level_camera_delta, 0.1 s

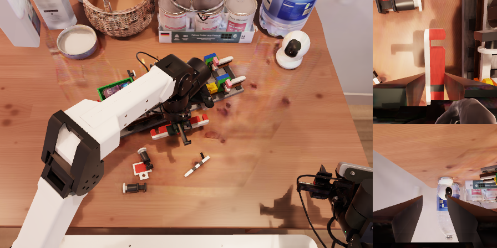R 334 634 203, 14 59 80, -98 -1 18, 32. L -12 728 352, -1 100 2, -33 -2 94, 26. Camera 784, 3 90 44, 100 -3 0

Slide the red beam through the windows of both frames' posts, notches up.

R481502507494485504499 L499491498511508494488
